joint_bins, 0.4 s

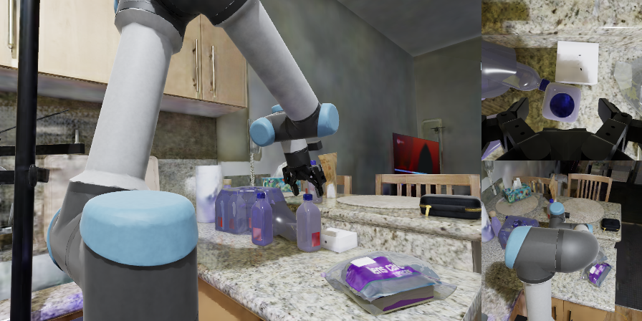R joints -171 -76 109 -142 -93 8, 586 211 181, 35 -1 -94, -1 -100 0, 85. Camera -87 -286 271, 62 78 3, 78 -62 -3

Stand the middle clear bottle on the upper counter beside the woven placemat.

128 128 128 128 128 128 123
